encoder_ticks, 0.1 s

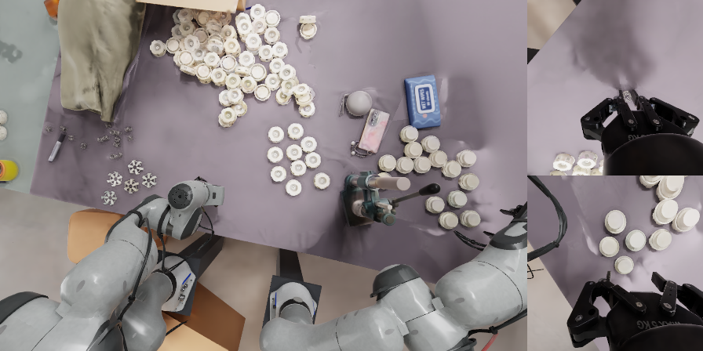R joints -31 59 -40 -62 40 105 47, 462 -846 121, 4 9 -99, 90 -43 0, 87. L joints -23 11 7 -159 -6 169 30, 364 156 14, 0 0 -100, 63 78 0, 25. Camera 469 -99 1025, 0 6 -100, 19 -98 -6
1695,2717,1596,1341,2501,3247,2582,87,1790,2170,2123,238,1978,3973,2388,25

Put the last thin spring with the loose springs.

1695,2717,1596,1341,2501,3247,2582,88,1789,2172,2123,241,1977,3973,2387,0
